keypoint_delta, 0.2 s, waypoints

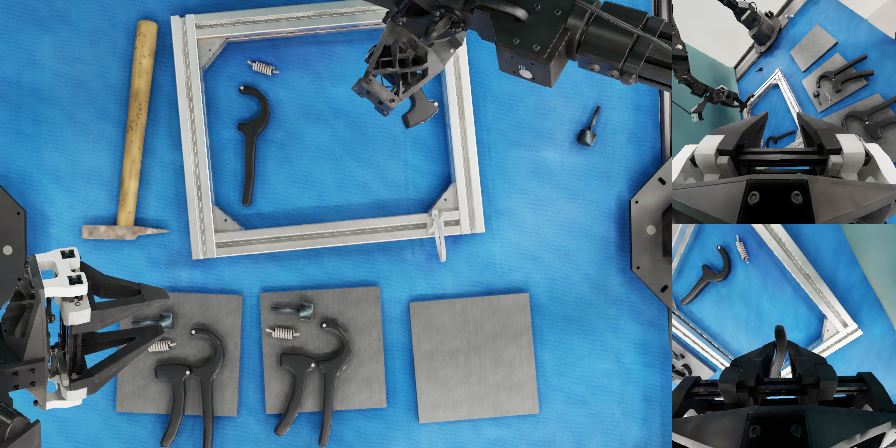R 70 734 198, -20 98 -1, 60 13 79, 15. L -165 601 -69, 86 50 12, -25 61 -76, 41. Camera 836, 1 100 3, 100 -1 0

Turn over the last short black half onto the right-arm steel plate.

R506470498484494498467495473 L508494503505493510503490496
